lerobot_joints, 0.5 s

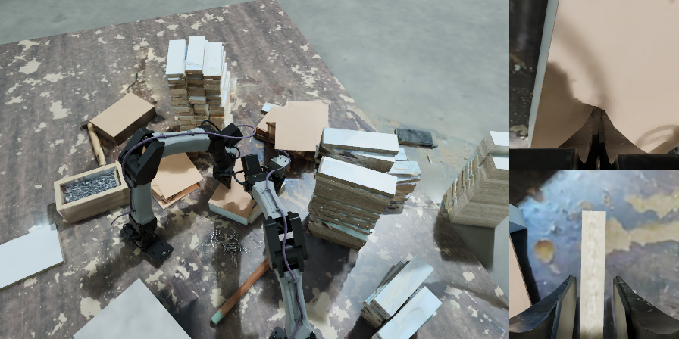R joints 50 134 109 -35 40 43, 413 47 64, 74 -11 -66, -10 -99 6, 28. L joints -12 103 73 -48 7 -43, 328 195 73, 17 -16 -97, 48 -85 22, 0. Camera -178 -267 1103, 48 33 -81, 58 -82 1
{"right_j1.pos": 50.4, "right_j2.pos": 133.8, "right_j3.pos": 108.9, "right_j4.pos": -34.9, "right_j5.pos": 39.8, "right_j6.pos": 43.4, "right_grip.pos": 32, "left_j1.pos": -12.0, "left_j2.pos": 103.3, "left_j3.pos": 72.9, "left_j4.pos": -48.2, "left_j5.pos": 6.7, "left_j6.pos": -42.7, "left_grip.pos": 0}

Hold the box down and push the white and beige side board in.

{"right_j1.pos": 43.8, "right_j2.pos": 126.0, "right_j3.pos": 104.8, "right_j4.pos": -28.7, "right_j5.pos": 21.7, "right_j6.pos": 27.3, "right_grip.pos": 10, "left_j1.pos": -12.0, "left_j2.pos": 102.4, "left_j3.pos": 73.5, "left_j4.pos": -47.8, "left_j5.pos": 8.0, "left_j6.pos": -43.5, "left_grip.pos": 0}
